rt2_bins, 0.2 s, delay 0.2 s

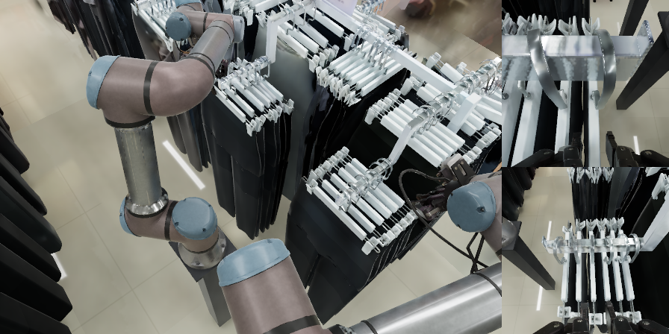R 417 -116 1322, 0 47 -88, 100 1 0, 21. L 343 630 1150, -1 -43 -90, -100 1 1, 29. Camera -163 -208 2127, 34 43 -84, 79 -62 0

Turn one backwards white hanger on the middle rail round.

0 128 128 128 128 128 128 196 128 127 126 128 128 128 170
